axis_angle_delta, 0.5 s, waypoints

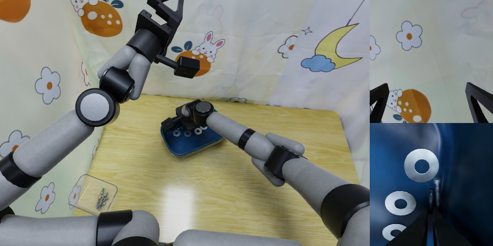R 511 111 17, 12 7 -99, 82 55 14, 5. L 454 143 547, 92 -39 8, 23 34 -91, 89. Camera 9 79 830, 53 4 -84, 8 -100 0

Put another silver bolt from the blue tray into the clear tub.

right position: -0.9 -0.9 3.8; rotation: -0.64 0.77 -0.02 0.9; gripper: 0.0
left position: 0.0 0.0 0.0; gripper: 8.9
